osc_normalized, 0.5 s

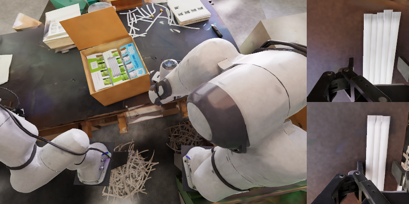R 393 -113 11, -1 -2 -100, -96 -26 1, 51. L 199 858 18, 1 -1 -100, -51 86 -2, 71. Camera 43 -70 825, 35 5 -94, 4 -100 -4

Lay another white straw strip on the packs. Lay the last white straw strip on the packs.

[-0.001, 0.000, -0.009, 0.000, 0.000, 0.000, -0.09, -0.001, 0.000, -0.007, 0.000, 0.000, 0.000, -0.54]
